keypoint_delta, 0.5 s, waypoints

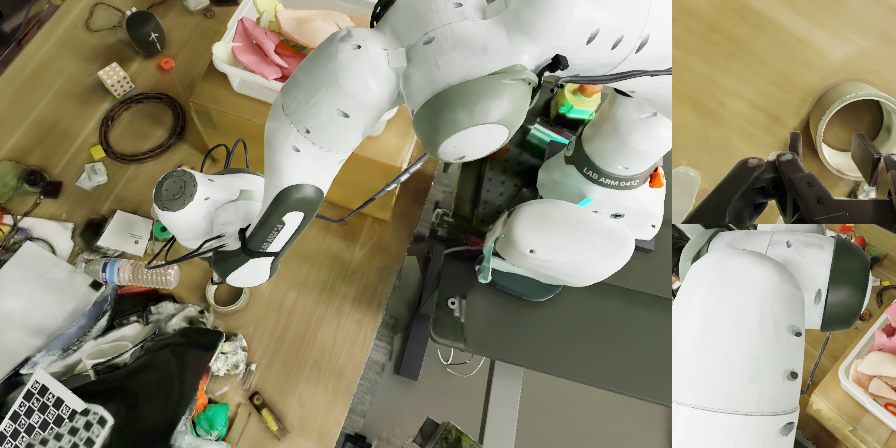R -230 941 308, 1 100 -2, 14 -2 -99, 42. Camera 1033, 0 92 39, 100 0 0

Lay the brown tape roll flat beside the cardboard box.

R491556495499499510499502501
